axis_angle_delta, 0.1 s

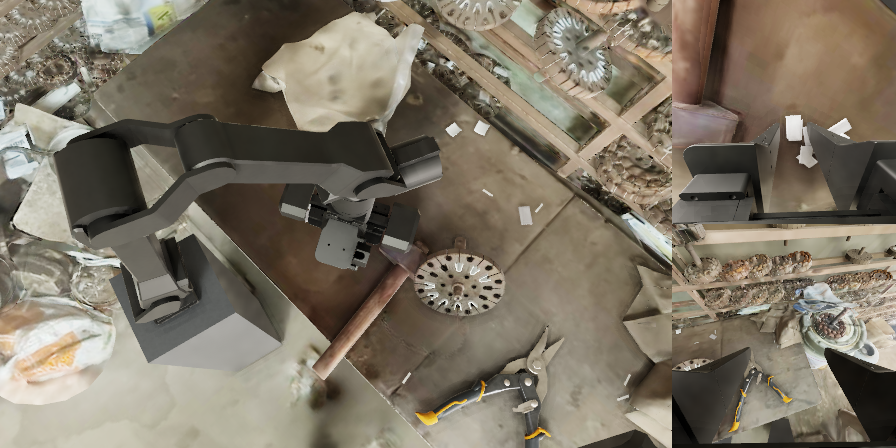R 351 -237 276, 75 -3 -66, -2 -100 2, 86. L 275 186 13, -3 1 -100, -66 75 3, 32. Camera 148 3 749, 15 25 -96, 86 -51 0

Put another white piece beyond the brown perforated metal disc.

right position: 0.0 0.0 0.0; gripper: 8.6
left gripper: 0.9
